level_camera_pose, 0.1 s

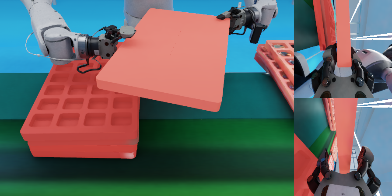R -35 376 694, 100 0 -3, 0 -100 0, 99. L 263 376 869, -86 -4 -51, 4 -100 1, 34. Camera 602, 0 64 76, 100 0 0
R491594424600500497500400500099 L566594467414496449504400501034

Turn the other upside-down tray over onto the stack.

R491594424600500497500400500096 L566594467414496449504400501000
